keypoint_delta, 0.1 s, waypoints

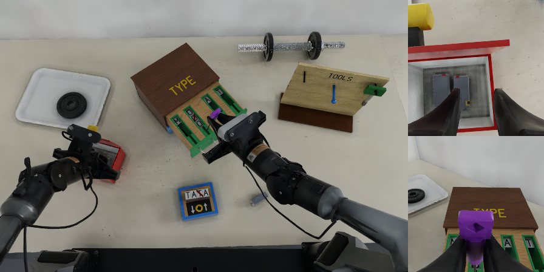R 30 629 303, -59 32 74, 78 0 62, 16. L -264 753 248, 14 87 46, 94 3 -34, 31. Camera 865, 0 92 38, 100 -1 0

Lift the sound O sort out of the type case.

R500507502512494511487495491 L514491472501491516514485520
